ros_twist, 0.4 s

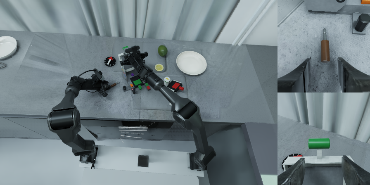R 505 115 167, 83 45 -34, 49 -87 3, 47. L 363 234 36, 43 -55 -72, -79 -61 -1, 31. Camera -115 28 873, 47 2 -88, 6 -100 1

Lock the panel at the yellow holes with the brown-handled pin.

right_twist: {linear: {x: 0.000, y: 0.000, z: 0.000}, angular: {x: 0.00, y: 0.00, z: 0.01}}
right_gripper: {position: 0.049}
left_twist: {linear: {x: 0.000, y: 0.000, z: 0.000}, angular: {x: 0.00, y: 0.00, z: 0.00}}
left_gripper: {position: 0.032}
